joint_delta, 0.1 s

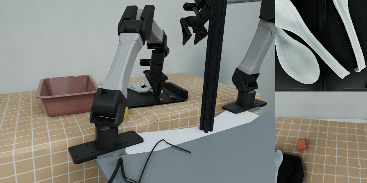R joints 0 72 72 -42 -1 1, 334 -293 237, 74 2 -67, 1 -100 -2, 74. L joints -52 134 109 -56 -9 -41, 281 -62 16, 22 -3 -97, -18 -98 -1, 9. Camera -502 490 330, 83 -48 -30, -50 -87 0

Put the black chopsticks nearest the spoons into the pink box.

L512513554458513500491
